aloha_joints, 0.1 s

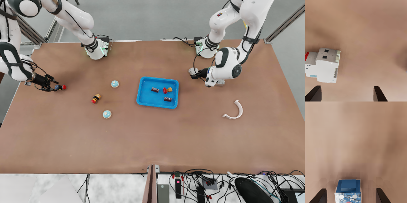R joints -11 25 -33 -131 36 134 17, 360 -823 29, -1 28 -96, -100 -4 0, 70. L joints 28 3 -44 -148 -27 123 -26, 290 359 108, -47 -31 -83, 53 -85 1, 75. Camera 816 24 948, -33 -1 -94, 0 100 -1
[0.495, 0.059, -0.760, -2.587, -0.474, 2.145, -0.449, 0.86, -0.188, 0.440, -0.569, -2.282, 0.627, 2.344, 0.290, 0.79]

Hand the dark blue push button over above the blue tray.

[0.410, 0.040, -0.837, -2.550, -0.724, 2.228, -0.722, 0.85, -0.191, 0.466, -0.560, -2.270, 0.634, 2.371, 0.278, 0.80]
